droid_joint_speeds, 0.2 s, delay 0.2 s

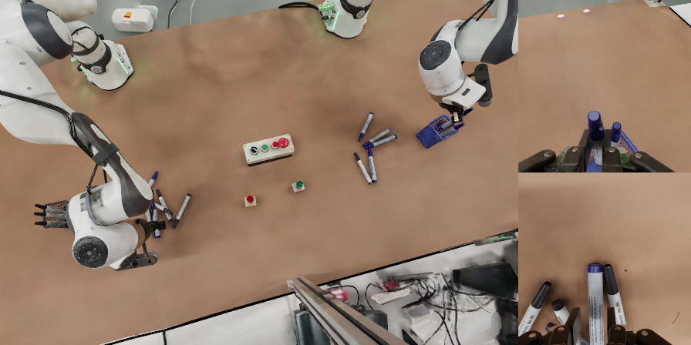R joints 3 50 5 -75 -1 111 12, 670 -425 47, -23 2 -97, -6 -100 0, 30. L joints -29 14 31 -130 65 143 -121, 578 667 156, 27 64 -72, 93 -36 3, 15. Camera 827 -93 951, -26 7 -96, 24 97 0

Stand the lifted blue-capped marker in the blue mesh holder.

[0.00, 0.01, 0.00, -0.02, 0.00, 0.03, 0.00, 0.66, 0.01, 0.07, 0.00, 0.01, 0.02, 0.05, -0.06, 1.00]
